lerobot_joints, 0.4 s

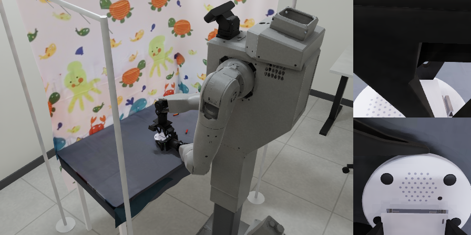R joints -22 -21 41 75 53 -35 79, 543 -122 64, -2 2 -100, 100 -9 -2, 49. L joints 9 2 -53 -53 15 -28 -36, 540 -108 38, 98 -15 -11, -14 -99 2, 89. Torso joints -135. Base. Camera -483 1163 1309, 48 -67 -56, -81 -58 0
{"right_j1.pos": -21.5, "right_j2.pos": -21.1, "right_j3.pos": 40.7, "right_j4.pos": 75.4, "right_j5.pos": 53.1, "right_j6.pos": -34.9, "right_j7.pos": 79.1, "right_grip.pos": 54, "left_j1.pos": 8.8, "left_j2.pos": 1.5, "left_j3.pos": -53.0, "left_j4.pos": -53.3, "left_j5.pos": 15.3, "left_j6.pos": -27.9, "left_j7.pos": -36.3, "left_grip.pos": 98, "t1.pos": -135.0, "forward.pos": 0.0, "left.pos": 0.0, "turn_left.pos": 0.0}

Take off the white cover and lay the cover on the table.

{"right_j1.pos": -21.7, "right_j2.pos": -22.4, "right_j3.pos": 40.9, "right_j4.pos": 77.6, "right_j5.pos": 52.9, "right_j6.pos": -35.2, "right_j7.pos": 81.2, "right_grip.pos": 48, "left_j1.pos": 8.8, "left_j2.pos": 1.6, "left_j3.pos": -53.0, "left_j4.pos": -53.3, "left_j5.pos": 15.3, "left_j6.pos": -28.0, "left_j7.pos": -36.3, "left_grip.pos": 92, "t1.pos": -135.0, "forward.pos": 0.0, "left.pos": 0.0, "turn_left.pos": 0.0}
